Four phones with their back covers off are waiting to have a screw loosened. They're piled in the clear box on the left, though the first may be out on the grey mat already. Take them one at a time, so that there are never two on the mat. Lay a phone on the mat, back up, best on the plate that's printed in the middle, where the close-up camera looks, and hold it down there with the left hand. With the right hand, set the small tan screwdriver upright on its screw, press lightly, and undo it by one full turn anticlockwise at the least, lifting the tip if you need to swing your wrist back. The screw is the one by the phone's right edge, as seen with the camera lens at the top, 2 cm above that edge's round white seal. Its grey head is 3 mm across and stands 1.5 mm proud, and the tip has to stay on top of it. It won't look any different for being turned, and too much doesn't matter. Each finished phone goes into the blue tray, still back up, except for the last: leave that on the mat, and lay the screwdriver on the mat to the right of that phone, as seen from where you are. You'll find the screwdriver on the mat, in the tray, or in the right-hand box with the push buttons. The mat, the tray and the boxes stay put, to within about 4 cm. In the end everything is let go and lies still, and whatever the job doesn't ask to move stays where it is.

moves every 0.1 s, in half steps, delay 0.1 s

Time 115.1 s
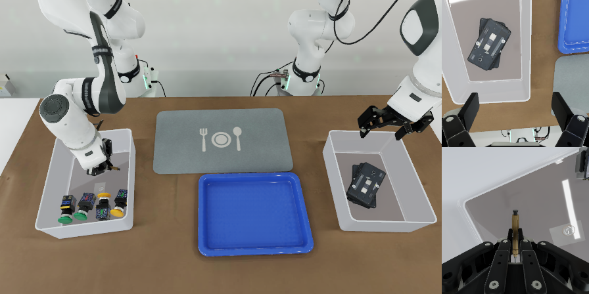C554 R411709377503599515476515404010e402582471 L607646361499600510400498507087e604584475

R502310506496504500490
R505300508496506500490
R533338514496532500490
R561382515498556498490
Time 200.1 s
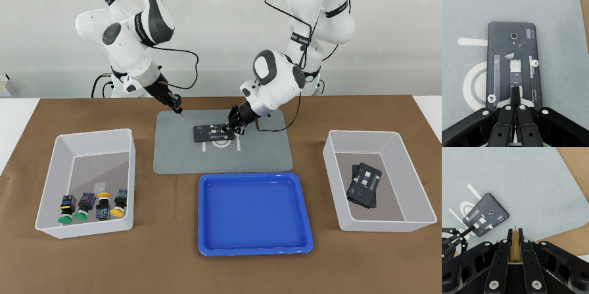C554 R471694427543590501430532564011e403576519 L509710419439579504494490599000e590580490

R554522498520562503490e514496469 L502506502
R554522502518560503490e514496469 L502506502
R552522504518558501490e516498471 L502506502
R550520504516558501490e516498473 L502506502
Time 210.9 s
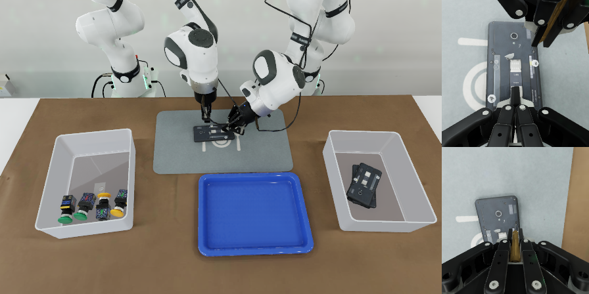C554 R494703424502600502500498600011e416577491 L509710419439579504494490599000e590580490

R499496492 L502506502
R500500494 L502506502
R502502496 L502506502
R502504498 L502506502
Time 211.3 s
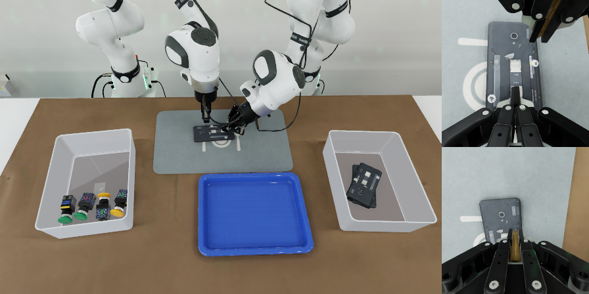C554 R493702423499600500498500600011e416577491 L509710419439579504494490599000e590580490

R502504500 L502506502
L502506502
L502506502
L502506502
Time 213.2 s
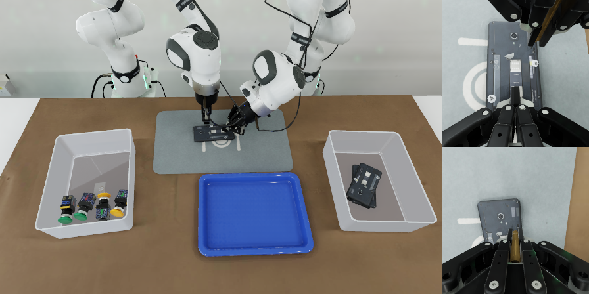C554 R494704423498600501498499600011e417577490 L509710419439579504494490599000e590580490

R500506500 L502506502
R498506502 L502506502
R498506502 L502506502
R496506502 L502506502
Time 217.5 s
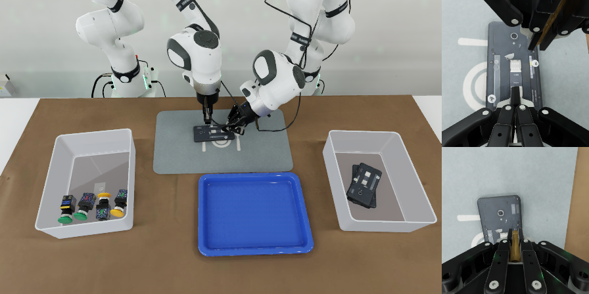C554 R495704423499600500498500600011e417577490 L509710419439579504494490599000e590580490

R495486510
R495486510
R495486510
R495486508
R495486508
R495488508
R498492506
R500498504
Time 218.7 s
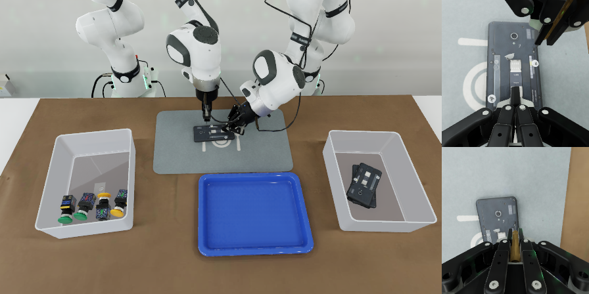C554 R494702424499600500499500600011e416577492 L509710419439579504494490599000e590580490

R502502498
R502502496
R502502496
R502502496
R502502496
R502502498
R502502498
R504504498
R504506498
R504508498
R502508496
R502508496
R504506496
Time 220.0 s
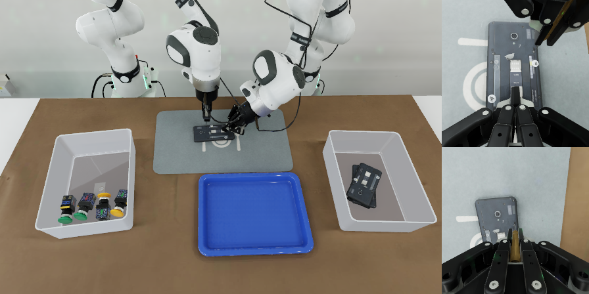C554 R494702424499600501499499600011e416577492 L509710419439579504494490599000e590580490

R504506496
R504504496
R504504496
R504504496
R504502494
R504500496
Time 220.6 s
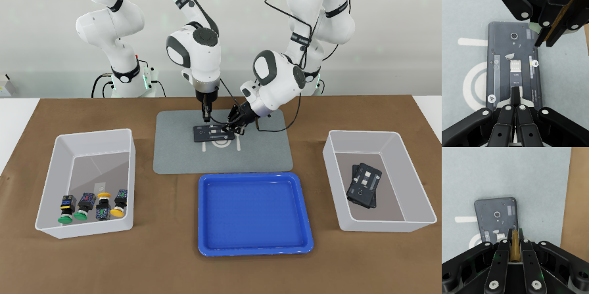C554 R494703424499600501498499600011e417577491 L509710419439579505494489599000e590580490

R502500496
hold
hold
hold
hold
hold
R498502500
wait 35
R500500500
R500502500
hold
hold
hold
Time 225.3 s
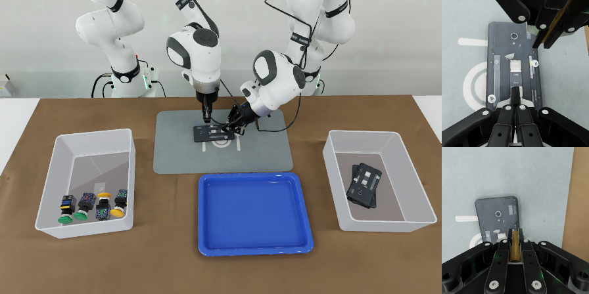C554 R494703424499600500498500600011e417577491 L509710419439579505494489599000e590580490

hold
hold
hold
hold
hold
hold
hold
hold
hold
hold
hold
R502502500
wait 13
L502504502
R500502500 L502508502
R500504502 L502508502
R500504502 L502508502
R498504502 L502508502
R498504504 L502508502
R498506504 L502508502
R496506504 L502508502
R496506504 L502508502
R496506504 L502508502
R496506504 L502508502
R496506504 L502508502
R496506504 L502508502
R496506504 L502508502
R496506504 L502508502
R496506504 L502508502
R496506504 L502508502
R496506504 L502508502
R496506504 L502508502
R496506504 L502508502
R496506504 L502508502
R495506508500454498490 L502508502
R495506512500408498490 L502508502
R495506512502370498490 L502508502
R493506512502358498490 L502508502
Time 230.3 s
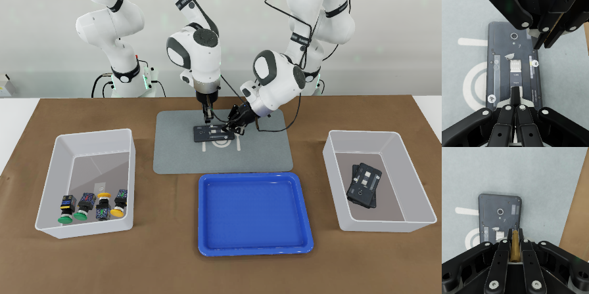C554 R494703424499600500466499594011e417577491 L509710419439579505494489599000e590580490

R493506512502392498490 L502508502
R491506509502388498490 L502508502
R491506509502376498490 L502508502
R489506507502358498490 L502508502
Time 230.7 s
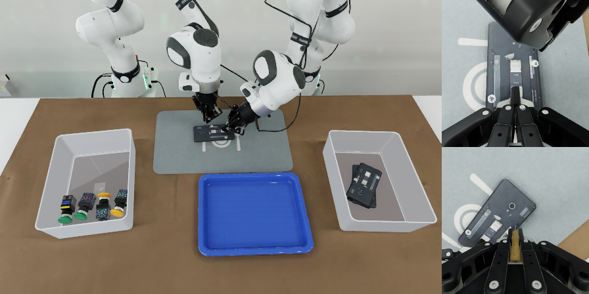C554 R494703424499600500423499564011e417577491 L509710419439579505494489599000e590580490

R489506507502354498490 L502508502
R489506507502390498490 L502508502
R490506505502388498490 L502508502
R490506505502376498490 L502508502
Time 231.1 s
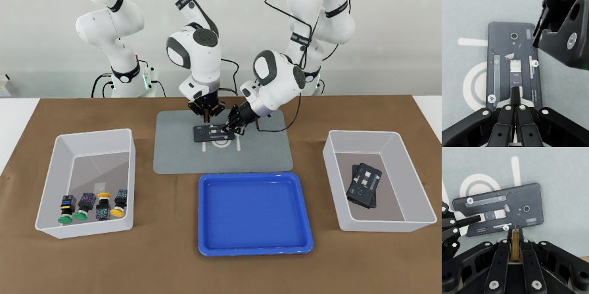C554 R494703425499600501400499497011e417577491 L509710419439579505494489599000e590580490

R490506503502356498490 L502508502
R490506501502354498490 L502508502
R490506501502390498490 L502508502
R492506501502388498490 L502508502
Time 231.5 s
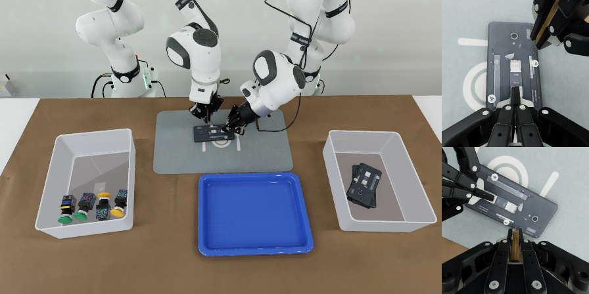C554 R494704424500600501424500434011e417577491 L509710419439579505494489599000e590580490

R490504503502376498490 L502508502
R500500500500500500490 L502508502
L502508502
L502508502
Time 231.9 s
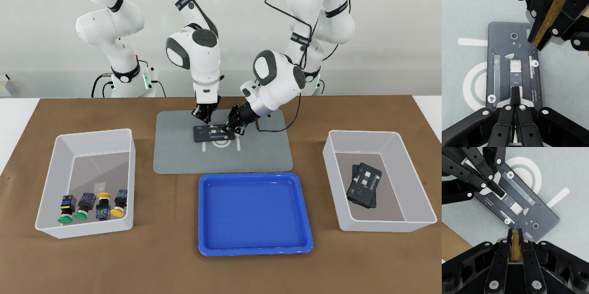C554 R494704424500600500434500425011e417577491 L509710419439579505494489599000e590580490

L502508502
L502508502
L502508502
L502504502
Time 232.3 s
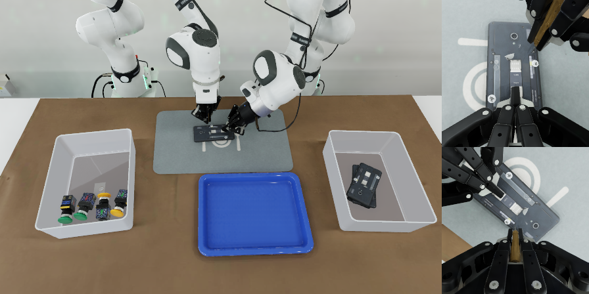C554 R494704424500600500433500426011e417577491 L509710419439579505494489599000e590580490

L502502502
R498496500
R498494500
R498492500
R498488500
R498488500
R498488500
R498488500
R498488500
R498488500
R498490500
R498490500
R500490500
R500490500
R500490500
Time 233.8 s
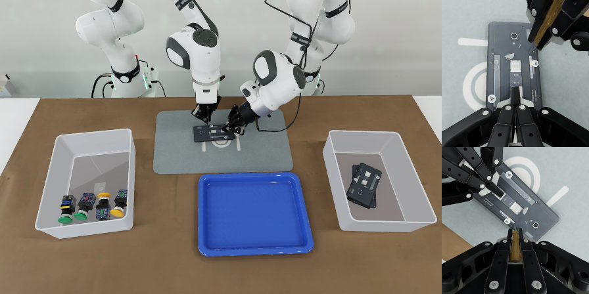C554 R494703424500600501433500426011e417577491 L509710419439579505494489599000e590580490

R498494500
R498494502
R498496502
R498496502
hold
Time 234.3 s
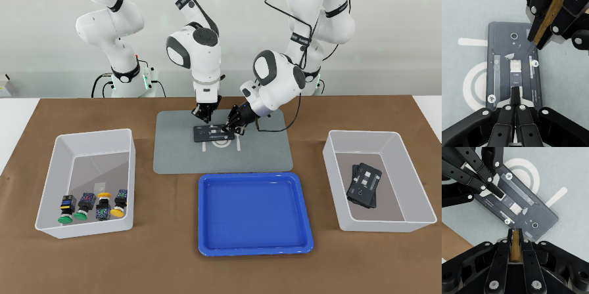C554 R494702424500600501433500426011e417577491 L509710419439579505494489599000e590580490

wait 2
R498502504
R498502504
R498502504
R498502504
R496490504502502496490
R496476504502506494490
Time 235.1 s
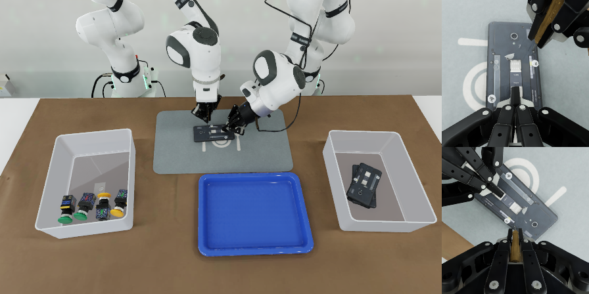C554 R494702424500600501432500426011e416577492 L509710419439579505494489599000e590580490

R479472512510530477490
R464474519519552461490
R444480526524572448490
R432484525524584444490
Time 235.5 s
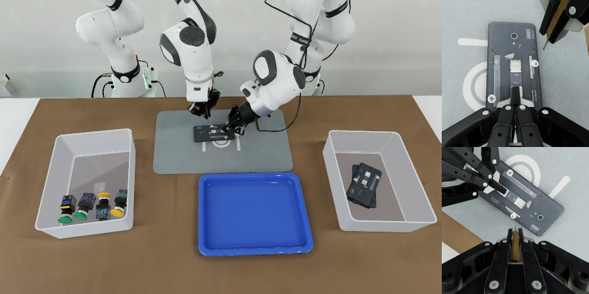C554 R492699427517598510420520444011e412576498 L509710419439579505494489599000e590580490

R430490527520582447490
R436492529518576453490
R454492527513556465490
R470494522508540475490
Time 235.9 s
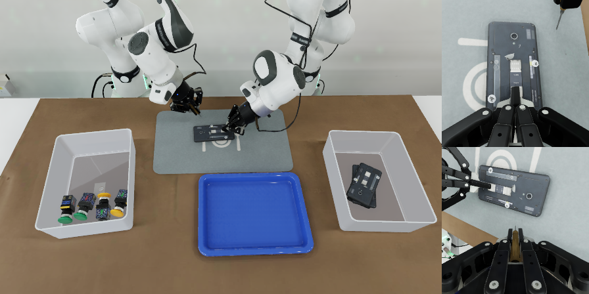C554 R483698431547588509414548482011e404574508 L509710419439579505494489599000e590580490

R487494511503524486490
R496496504500512494490
R502496498498506498490
R504498494
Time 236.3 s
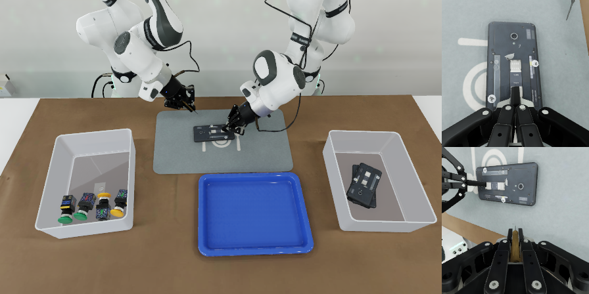C554 R481697433552585507415552491011e400575512 L509710419439579505494489599000e590580490

R504498494
R502498494
R502498496
hold
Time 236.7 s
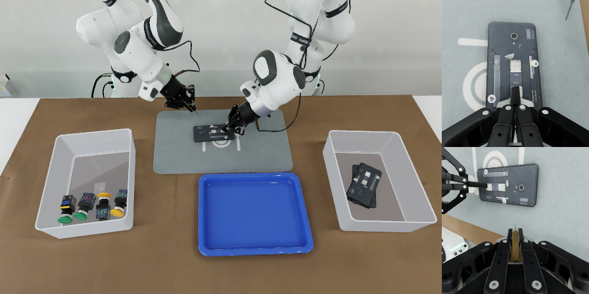C554 R481697433552585506416553491011e400575512 L509710419439579505494489599000e590580490

hold
hold
hold
hold
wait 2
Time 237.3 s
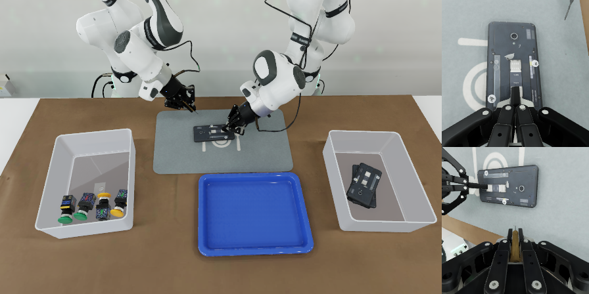C554 R481697433553585505416553491011e400575512 L509710419439579505494489599000e590580490

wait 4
Re500500500
R500500500502502502490e502500498
R502500500504504502490e502500496
R504500498506506504490e504500494
R504502498508508507490e507500492
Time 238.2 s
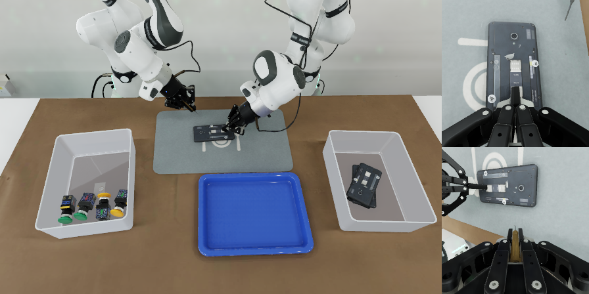C554 R481697433553585506415553495011e400575512 L509710419439579505494489599000e590580490

R506502496511512509490e511500491
R508502497513514511490e513498487
R510504495515516513490e517498483
R514504495517516515490e520498479
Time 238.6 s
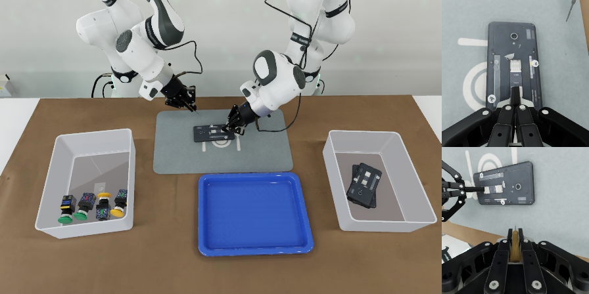C554 R482697433551586506414551506011e400575512 L509710419439579505494489599000e590580490

R516508495519518517490e524498476
R517510493521522520490e526498470
R519514493523524520490e531498464
R519518489522526522490e535498458
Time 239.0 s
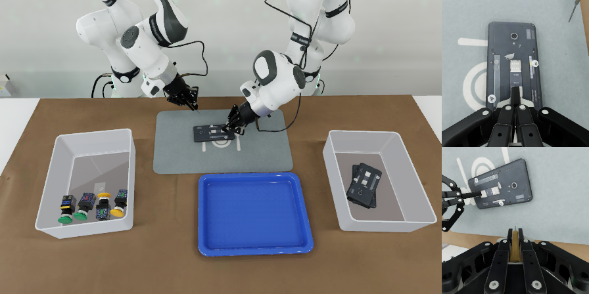C554 R483696434546589506413544521011e400575512 L509710419439579505494489599000e590580490

R519522489524528522490e538498453
R519524485524530524490e540498449
R519524485524532526490e542500447
R519524483524534526490e542500447
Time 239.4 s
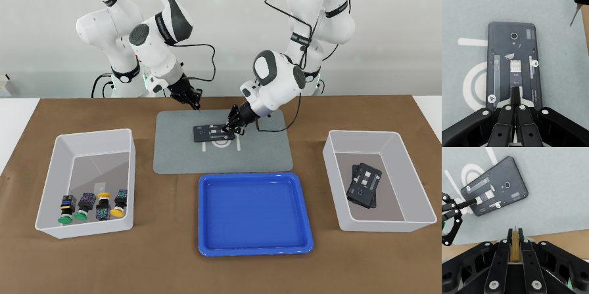C554 R485696434539592507415533541011e402574510 L509710419439579505494489599000e590580490

R517524481522534526490e542500447
R516524479520536528490e542502447
R514524477520538528490e542502447
R516524477518540527490e540504445
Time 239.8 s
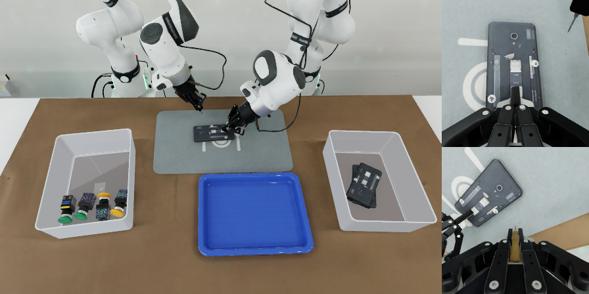C554 R487697433531595508423520560011e405574507 L509710419439579505494489599000e590580490

R516524477516540527490e540504445
R516524477516540527490e540504445
R516524477514540527490e538506445
R514524475512540525490e538506447
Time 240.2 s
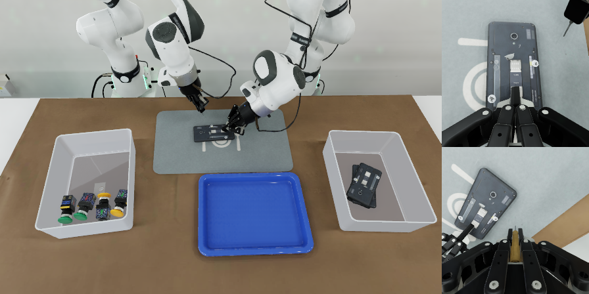C554 R489698432522597508437508578011e408575504 L509710419439579505494489599000e590580490

R514522473510540525490e536506447
R512522471508540525490e536508447
R512522471506540523490e534508448
R512522471504538522490e534508448
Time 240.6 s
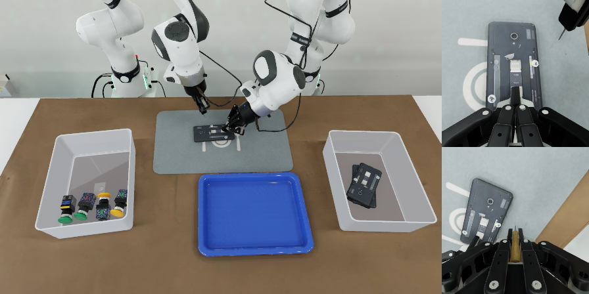C554 R491698431515599506457501590011e410575502 L509710419439579505494489599000e590580490

R512522471505536520490e532508448
R510520473503534520490e530510450
R510520471503532518490e530510450
R510520473503530518490e528510452
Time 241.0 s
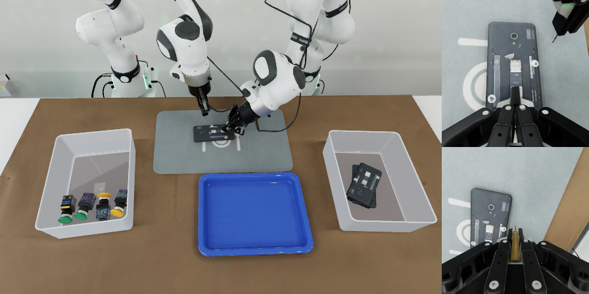C554 R492699429510599503474500596011e412575499 L509710419439579505494489599000e590580490

R512520473501528516490e528510452
R510518473501526516490e527510454
R508518473501522514490e525510456
R508518475501518512490e523510458
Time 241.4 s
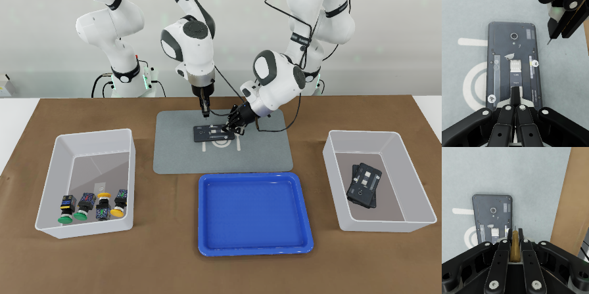C554 R493699427504600500491500600011e413576497 L509710419439579505494489599000e590580490

R506518474501514510490e521510459
R504518476501510510490e521508461
R501518480503506510490e519508463
R501518482503502508490e519508465
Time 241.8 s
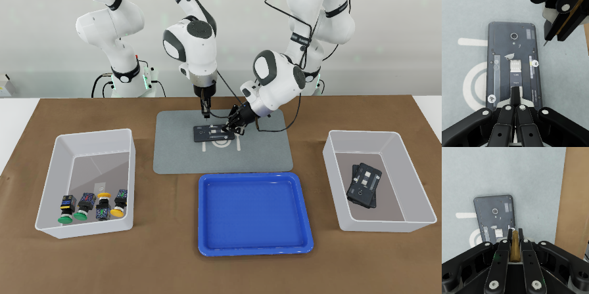C554 R494699426503600499499501600011e414576496 L509710419439579505494489599000e590580490

R501518482503498508490
R501518482503498508490
R501518482503498508490
R503518484504498506490
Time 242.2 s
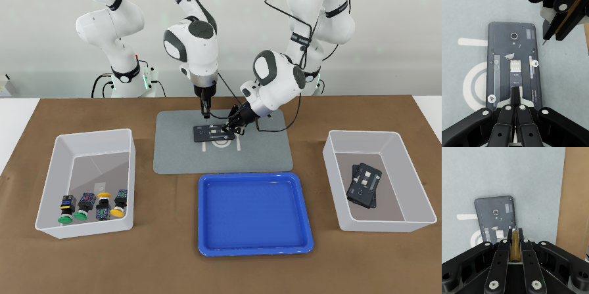C554 R494699425501600499499501600011e415576495 L509710419439579505494489599000e590580490

R505516488
R502512494
R502506500
R500498504
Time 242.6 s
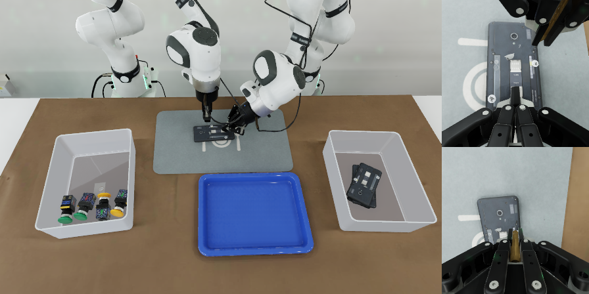C554 R494702423499600501499499600011e417577491 L509710419439579505494489599000e590580490

R498494506
R496492504
R494494504
R494494504
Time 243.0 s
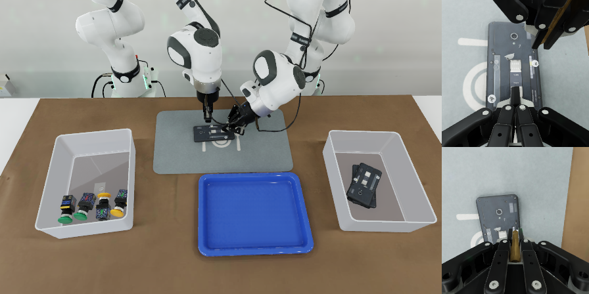C554 R495702424499600502499498600011e417577491 L509710419439579505494489599000e590580490

R494494504
R494494504
R494494504
R494496504
R494500504
R496502504
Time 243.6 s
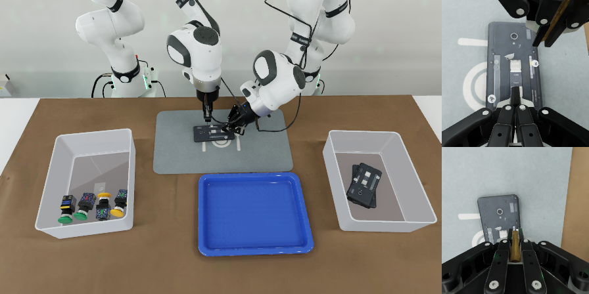C554 R495701424499600501499499600011e417577491 L509710419439579505494489599000e590580490

R496504504
hold
hold
hold
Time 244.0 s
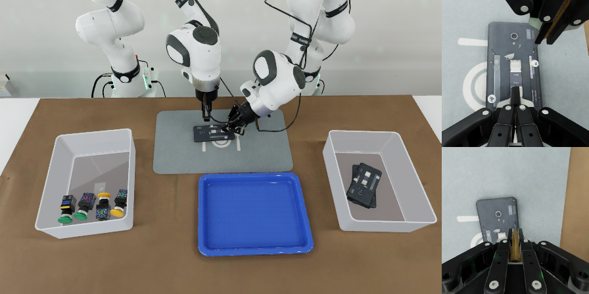C554 R494701424499600501499499600011e416577492 L509710419439579505494489599000e590580490

R504500498
R504500498
R504500498
R504500498
R504500498
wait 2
R500502498
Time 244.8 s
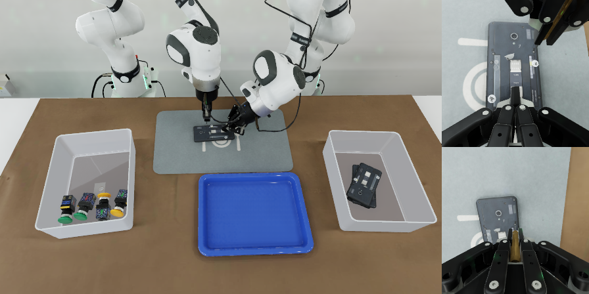C554 R494701424499600500499500600011e416577492 L509710419439579505494489599000e590580490

R500504498
R500506498
R502508500
R502510500
R502512500
R502510500
R502510500
R502508500
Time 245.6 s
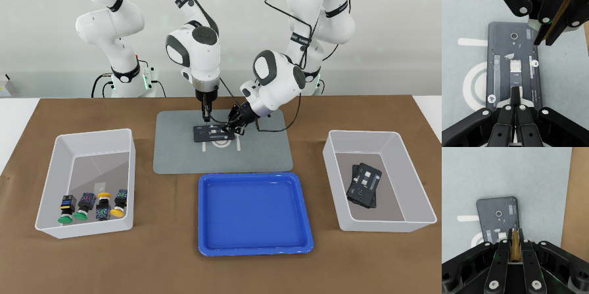C554 R494702424499600500499500600011e416577492 L509710419439579505494489599000e590580490

R502508500
R502508498
R502506498
R502506498
R504506498
R504504498
R502504498
hold
R502498496
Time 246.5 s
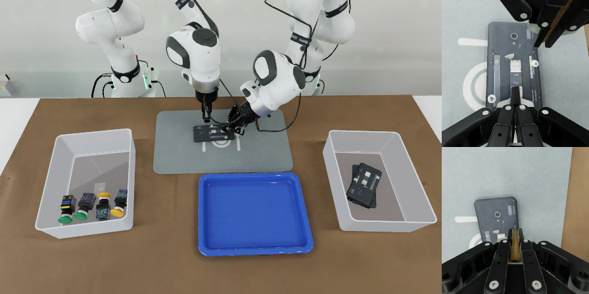C554 R494703424499600501499499600011e417577491 L509710419439579505494489599000e590580490

R502496496
R502496496
R502496496
hold
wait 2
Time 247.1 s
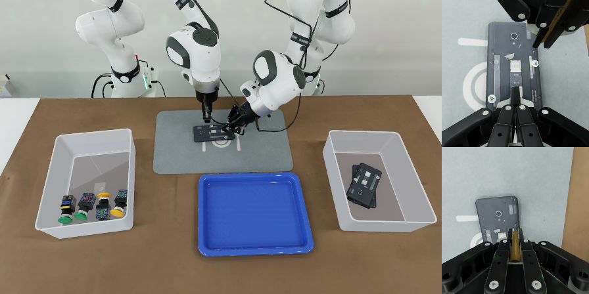C554 R494703424500600500499500600011e417577491 L509710419439579505494489599000e590580490

hold
hold
R498502502
R498504502
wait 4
